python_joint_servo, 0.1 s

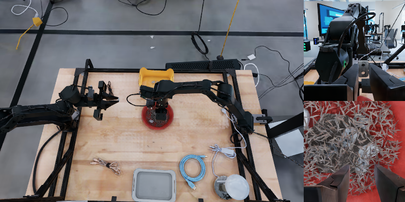R joints -12 130 102 -61 0 -10, 98 -34 29, -1 0 -100, 100 -2 -1, 24. L joints 30 43 5 47 29 -3, 58 177 235, -1 -99 13, -100 1 1, 8. Camera -311 7 1015, 43 1 -91, 2 -100 0
right.servo_j([-0.206, 2.268, 1.778, -1.062, -0.008, -0.170])
right.gripper.move(0.024)
left.servo_j([0.519, 0.758, 0.083, 0.815, 0.505, -0.056])
left.gripper.move(0.008)

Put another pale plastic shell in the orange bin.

right.servo_j([-0.207, 2.269, 1.766, -1.050, -0.009, -0.168])
left.gripper.move(0.000)
